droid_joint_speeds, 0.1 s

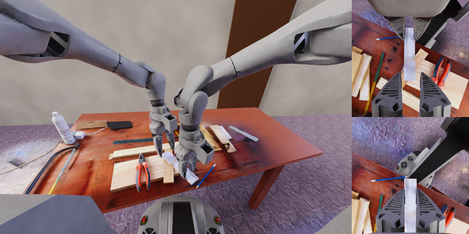R joints 29 -20 -124 -107 -18 45 47, 115 -21 75, 0 -1 -100, -65 76 -1, 39. L joints -33 24 138 -89 -37 -9 -59, 221 77 97, -13 -11 -98, -65 76 0, 65. Base. Camera -240 26 562, 86 1 -51, 0 -100 -1

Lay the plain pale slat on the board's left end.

[-0.01, 0.00, 0.01, 0.00, 0.02, 0.00, 0.00, 0.78, -0.01, 0.00, 0.01, 0.00, -0.01, 0.00, 0.01, 0.44, 0.000, 0.000, 0.00]
